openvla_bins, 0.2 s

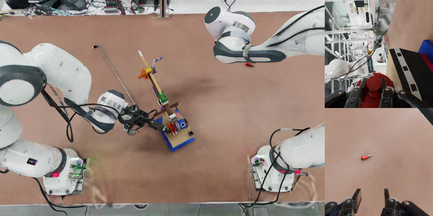R 391 -261 978, 59 24 77, 62 48 -62, 40. L 26 110 919, 90 43 -2, -8 22 97, 24. Camera 1042, -1 -34 -94

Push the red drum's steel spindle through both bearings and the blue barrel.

140 115 137 138 146 147 119 128 128 128 128 128 128 113
